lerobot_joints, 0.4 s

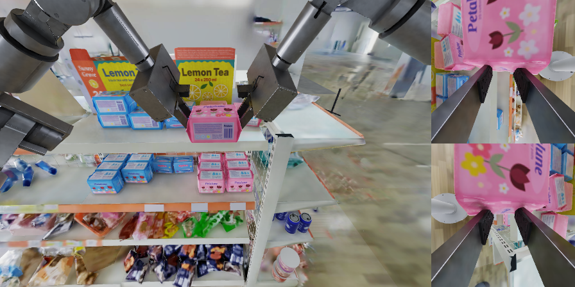R joints 27 78 14 -74 101 87 -25, 505 -70 519, 34 36 -87, 93 0 36, 31. L joints -22 87 -31 -81 -90 99 11, 508 78 519, 34 -37 -86, -93 -1 -36, 31. Torso joints 397. Base. Head 0 33. Camera 55 0 732, 84 0 -55, 0 -100 0
{"right_j1.pos": 26.9, "right_j2.pos": 78.4, "right_j3.pos": 14.4, "right_j4.pos": -74.0, "right_j5.pos": 100.6, "right_j6.pos": 87.4, "right_j7.pos": -25.4, "right_grip.pos": 33, "left_j1.pos": -21.9, "left_j2.pos": 87.3, "left_j3.pos": -30.9, "left_j4.pos": -80.7, "left_j5.pos": -90.1, "left_j6.pos": 99.3, "left_j7.pos": 10.6, "left_grip.pos": 33, "t1.pos": 397.1, "forward.pos": 0.0, "left.pos": 0.0, "turn_left.pos": 0.0, "pan.pos": 0.0, "tilt.pos": 33.0}

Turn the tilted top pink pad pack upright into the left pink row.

{"right_j1.pos": 17.3, "right_j2.pos": 79.2, "right_j3.pos": 10.0, "right_j4.pos": -77.1, "right_j5.pos": 96.9, "right_j6.pos": 80.6, "right_j7.pos": -23.6, "right_grip.pos": 32, "left_j1.pos": -10.0, "left_j2.pos": 83.4, "left_j3.pos": -27.5, "left_j4.pos": -87.7, "left_j5.pos": -85.8, "left_j6.pos": 95.0, "left_j7.pos": 10.5, "left_grip.pos": 32, "t1.pos": 397.1, "forward.pos": 0.0, "left.pos": 0.0, "turn_left.pos": 0.0, "pan.pos": 0.0, "tilt.pos": 33.0}
